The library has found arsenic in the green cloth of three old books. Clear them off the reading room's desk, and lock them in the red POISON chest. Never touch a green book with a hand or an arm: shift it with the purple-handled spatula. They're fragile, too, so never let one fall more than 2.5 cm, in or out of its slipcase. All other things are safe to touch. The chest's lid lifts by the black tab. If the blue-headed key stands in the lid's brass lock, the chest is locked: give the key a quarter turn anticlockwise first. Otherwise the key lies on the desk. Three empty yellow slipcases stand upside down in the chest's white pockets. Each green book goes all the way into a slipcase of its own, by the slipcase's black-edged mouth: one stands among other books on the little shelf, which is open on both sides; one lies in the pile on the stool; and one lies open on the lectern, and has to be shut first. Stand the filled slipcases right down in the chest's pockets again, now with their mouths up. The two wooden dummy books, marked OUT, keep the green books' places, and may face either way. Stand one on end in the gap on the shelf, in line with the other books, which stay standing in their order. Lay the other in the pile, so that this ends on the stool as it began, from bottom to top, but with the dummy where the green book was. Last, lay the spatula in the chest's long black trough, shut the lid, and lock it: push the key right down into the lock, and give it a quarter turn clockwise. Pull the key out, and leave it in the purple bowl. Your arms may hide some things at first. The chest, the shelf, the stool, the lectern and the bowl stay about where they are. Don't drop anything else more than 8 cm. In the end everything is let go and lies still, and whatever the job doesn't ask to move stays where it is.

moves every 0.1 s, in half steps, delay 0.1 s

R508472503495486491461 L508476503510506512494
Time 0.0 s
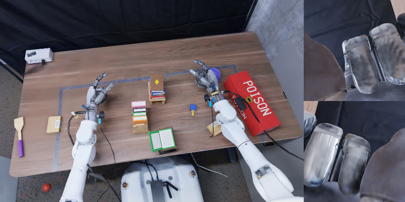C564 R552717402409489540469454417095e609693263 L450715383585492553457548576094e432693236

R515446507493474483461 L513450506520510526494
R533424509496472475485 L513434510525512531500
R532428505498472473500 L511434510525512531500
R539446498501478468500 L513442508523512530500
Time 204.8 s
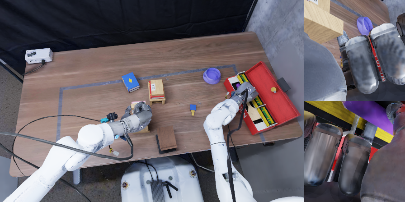C564 R620741383526590534410536474016e574701257 L486695341493531595600500508059e400660228

L494516501
L496520501
L498522500
L498520500
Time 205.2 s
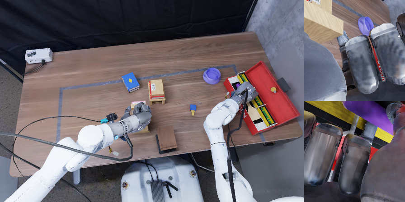C564 R620741383526590534410536474016e574701257 L485697341493530595600500508059e400660227

L498520500
L498520500498498500490
L498518500
L500516500
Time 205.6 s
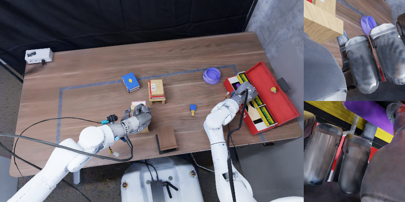C564 R620741383526590534410536474016e574701257 L485700341492531595600501508059e401661226

L500518500
L500520500
L500520500
L500520500
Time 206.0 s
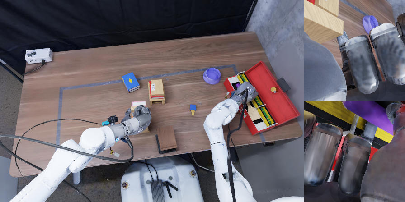C564 R620741383526590534410536474016e574701257 L485703341492531595600501508059e401662226

L500520500
L500520498
L500520498
L500520500
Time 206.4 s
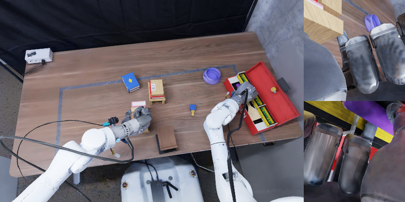C564 R620741383526590534410536474016e574701257 L485706341492531595600501508059e401663225

L500520500
L500520500
L500520500
L500520500
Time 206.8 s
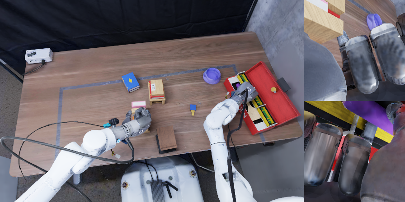C564 R620741383526590534410536474016e574701257 L485709341492531595600501508059e402664225

L500516500
L500518498
L500518500
L500520498
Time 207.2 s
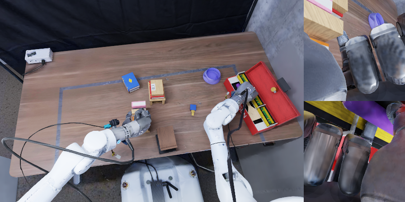C564 R620741383526590534410536474016e574701257 L485712341492531595600501508059e402665224

L500520500
L500520500
L500520500
L500520498
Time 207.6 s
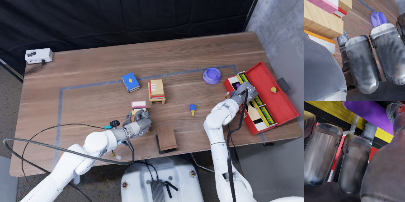C564 R620741383526590534410536474016e574701257 L485714341492531595600501508059e403666224

L500520498
L500522498
L498524500
L500522500
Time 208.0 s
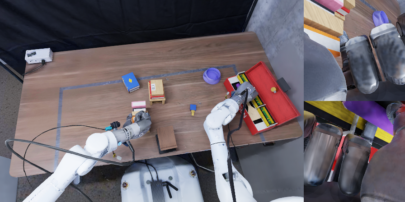C564 R620741383526590534410536474016e574701257 L485718341492531595600501508059e403667223

L500520498
L500520498
L500518498
L500512498
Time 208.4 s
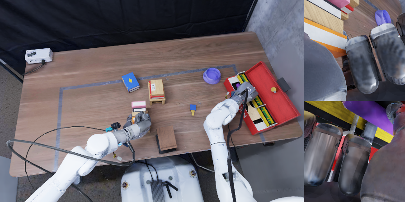C564 R620741383526590534410536474016e574701257 L485721341492531595600501508059e404668223

L502506500
L502506500
L500506498
L500506498
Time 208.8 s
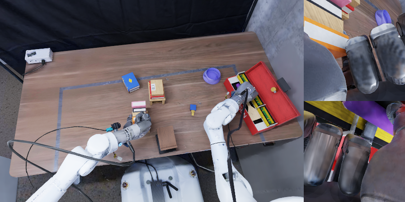C564 R620741383526590534410536474016e574701257 L485721341492531595600500509059e404669223

L500506498
L500506498
L500500500
hold
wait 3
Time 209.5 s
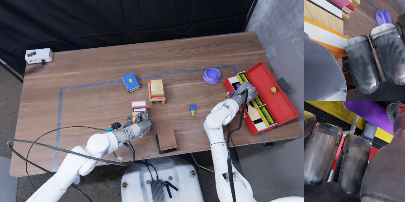C564 R620741383526590534410536474016e574701258 L485721341492531595600500509059e404669223

R500500500500500500525 L500500500500500500534
R500500500500500500525 L500500500502500500534
R500500500500500500518 L500500500502500500528
R496510497 L500498500500500500505
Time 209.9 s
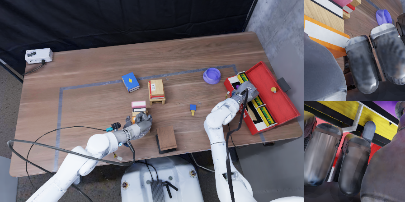C564 R621740384527590534410537475032e574701258 L485721341492531595600500509085e404669223

R496510497
R496510497 L500496502
R496510497 L500496502
R494504497 L500490502
R492498497 L500486502
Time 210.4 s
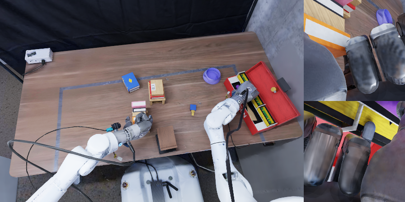C564 R621740384527590534410536475034e574701258 L485721341492531595600500509087e404668223

R489478494 L500466502
R489456492 L500448500
R511432496494494499500 L495430519500498500500
R529424497486488498500 L490428535498494500500
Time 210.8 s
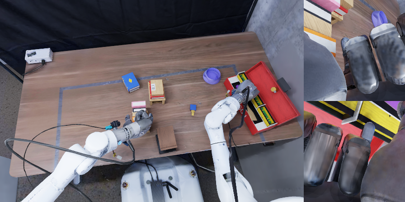C564 R619735383525591532410534472035e576701257 L485714341492532594600500509087e403667225

R549428496482486497500 L484440560498490500500
R557442497482484499500 L488454573496490497500
R563448496482486499500 L485470577495490495500
R563454496482486497500 L487486577495490495500
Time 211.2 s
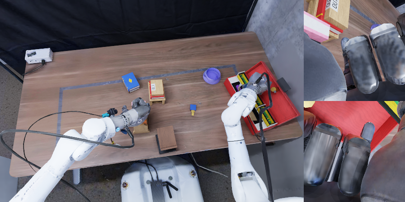C564 R628722382522595521415529456035e591700258 L481705353485537592599500516087e406668236

R561458498482486497500 L488504575492488497500
R561458498482486499500 L490516573490488496500
R543468499490492498500 L496506552494494497500
R545472499490492498500 L496516548496494497500
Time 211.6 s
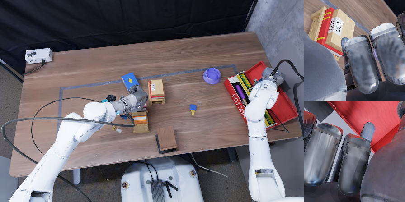C564 R639715382521597511420524446035e604696261 L478708365479542588597499523087e411670246

R545480499484486499500 L493532554494492497500
R563468498482488499500 L490544559492490497500
R547476500488492498500 L497528544494494497500
R547482500488492498500 L497530542494494497500
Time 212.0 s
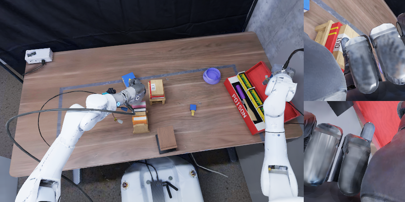C564 R647712382520598502425517436035e613691264 L476714375475545585596499529087e416672253

R547490500484488499500 L494538550494494497500
R561484498482488499500 L491548557492492497500
R545486499488492500500 L497534542494494497500
R545490499488492500500e541462511 L497532542494494497500
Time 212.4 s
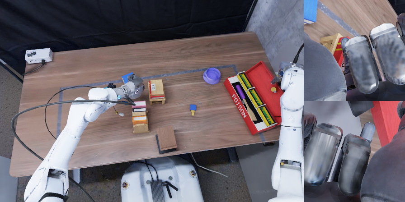C564 R654711381520598493431509429035e619686266 L474722383472549582594499533087e420672259

R547498500484488499500e546452514 L496538550494492497500
R559496498482488497500 L491544555492490497500
R540498501486490500500 L499530540494494497500
R534500502490492500500 L500522536496496497500
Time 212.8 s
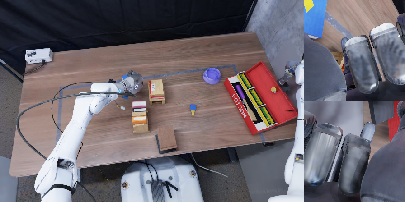C564 R662711381521596484437501422035e627678269 L471729392468553579592499538087e426672266

R532502501490492498500 L498520536496496499500
R531504499490494498500 L497520532494496499500
R522502502492494501500e521468508 L501512529496496497500
R518500503494496501500e519470505 L502508525
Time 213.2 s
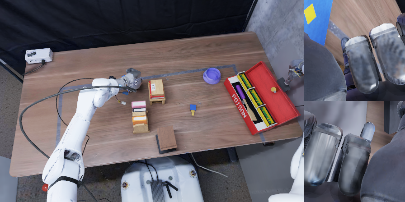C564 R668711381522595478441495419035e630672272 L470734398466555576591500541087e431670272

R518500499494496497500 L501510516498498500500
R512504500 L502510512
R512502502496498499500 L502508514498498500500
R512500502496498499500 L502508514
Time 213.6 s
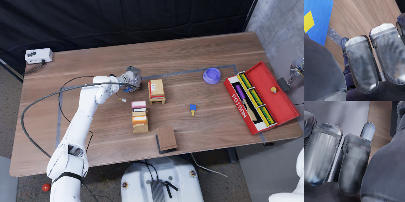C564 R671712381523594475444492418035e632668274 L469736402465556575590500543087e435668276

R512498502496496499500 L502508512498498500500
R508500501e512482498 L503506509
R504500501e511486496 L503502505
R504502499 L504500501
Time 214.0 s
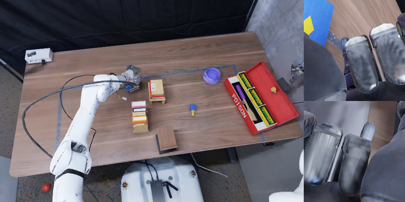C564 R672711381523594474445491417035e633665275 L469737404464557574590500544087e437667278

R500504498
hold
hold
R474494512511506506500 L502516500
R447488526522512512500 L502532500
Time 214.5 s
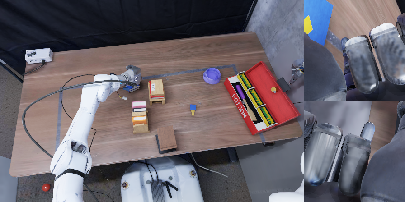C564 R671711382522595476443492418035e633667274 L470737404464557574590500544087e437667278

R447490524518508511500 L500532498
R445492511520510511500 L501536496498500500500
R438488506526514512500e492540460 L500540498
R449496502519508509500e500526465 L501532496
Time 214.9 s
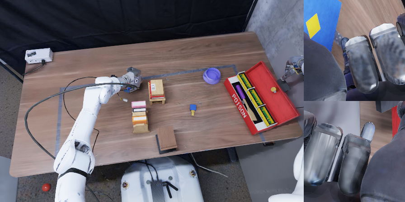C564 R661709386513599489438499422035e631672270 L469743404464557574590500544087e439668278

R452504484515506509500 L503514496
R442508472518510513500
R446510471516510511500
R454510462515508509500
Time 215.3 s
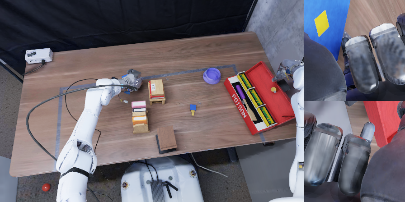C564 R650709383505600501433504426035e629680261 L470746404464557574590500544087e441668279

R453512454514508510500e493532432
R450518445513508510500e492530426
R455522440509506508500
R457526438509506508500
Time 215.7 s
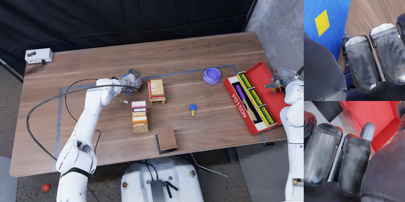C564 R639712373498599511428506431035e625688248 L470746403464557574590500544087e441668279

R462524437509506508500
R477516458503504505500
R479518458501504504500
R472520449503504505500
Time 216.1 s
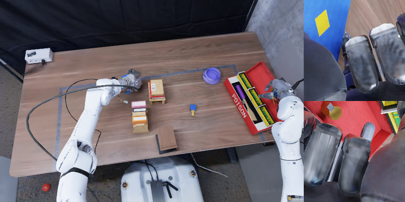C564 R634715364495599515425506434035e622692237 L470746403464557574590500544087e441668279

R464532437503504505500e484508426
R479520458e496502453
R477524458500502502500
R472528451499502504500
